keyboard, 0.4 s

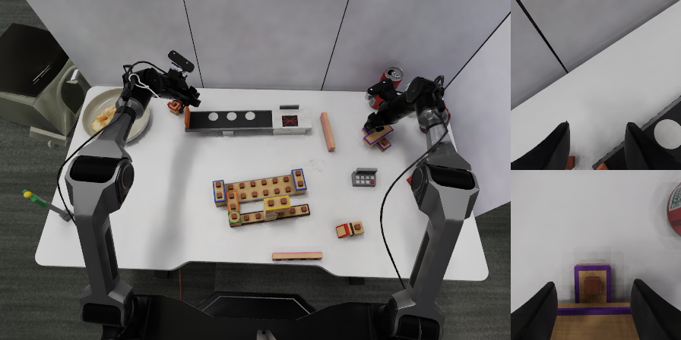R 350 803 526, -17 95 25, 83 0 56, 49. L -198 739 591, 28 80 53, 80 10 -58, 36. Camera 859, -1 91 42, 100 1 0

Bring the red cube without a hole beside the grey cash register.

L> a42 f10 w5 k1 q1 l2 x1
